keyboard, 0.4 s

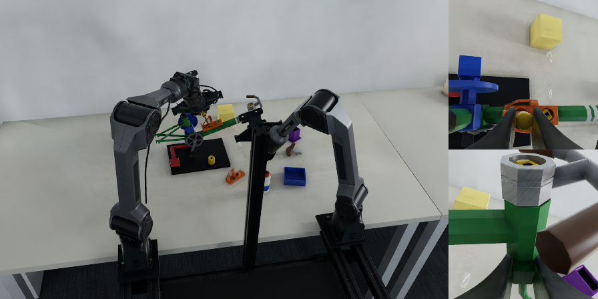R 126 867 1125, -1 31 95, 94 -32 11, 16. L -61 791 1095, 17 81 57, 94 -31 16, 12. Camera 1000, 1 66 75, 100 -2 0

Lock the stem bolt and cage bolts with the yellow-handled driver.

R> x16 L> x12
